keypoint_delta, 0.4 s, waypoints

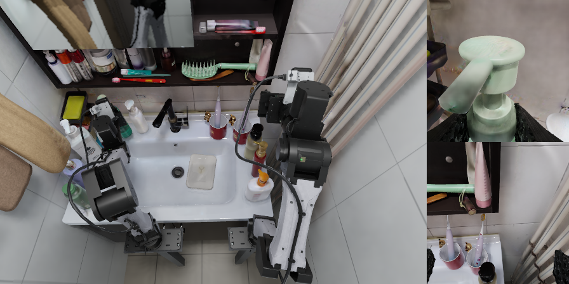R 180 463 429, 6 37 93, 100 0 -7, 94. L -414 713 601, -37 8 93, 93 -5 37, 34. Camera 946, -1 85 53, 100 1 0

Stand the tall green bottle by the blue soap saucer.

R500500500500500500500500500 L485507519497499498514496507
